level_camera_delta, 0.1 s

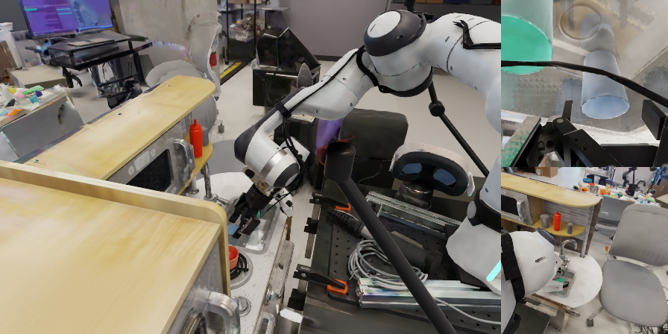R -51 678 746, -55 82 -13, 21 -1 -98, 72. Camera 747, 0 52 86, 100 0 0

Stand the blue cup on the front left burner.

R495509502501501501460
